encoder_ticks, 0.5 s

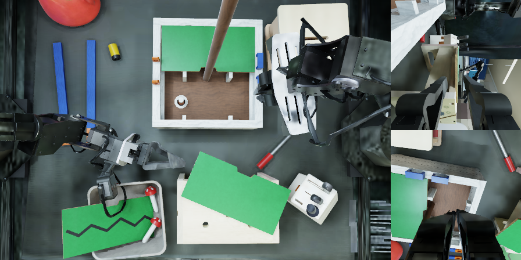R joints -16 -10 19 3 70 154, 80 -130 189, 0 17 -99, -98 -17 -2, 0. L joints 4 17 53 -155 70 -98, -50 18 129, -34 -94 -4, -2 -3 100, 24. Camera -2 3 701, 3 -3 -100, 0 -100 3
1863,1938,2263,2086,2843,3805,0,2088,2244,2656,281,2841,935,24

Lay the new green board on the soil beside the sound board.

1859,1956,2265,2089,2846,3806,0,2059,2272,2595,240,2809,935,24
